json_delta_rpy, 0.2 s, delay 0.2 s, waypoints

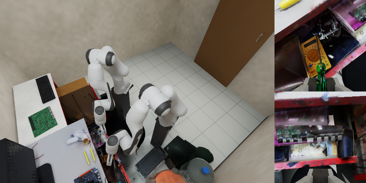R 451 -108 229, 15 -8 -99, -43 -90 1, 0. L 554 119 234, 16 -10 -98, -83 -56 -7, 12. Camera 624 441 1429, -46 -36 -81, -62 78 0

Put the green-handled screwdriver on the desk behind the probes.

{"right": {"position": {"x": 0.0, "y": 0.0, "z": 0.2}, "rotation": {"roll": 0.0, "pitch": 0.1, "yaw": 0.0}}, "left": {"position": {"x": -5.4, "y": 1.4, "z": 12.9}, "rotation": {"roll": -0.1, "pitch": 0.1, "yaw": 0.2}, "grip": 0.00}}
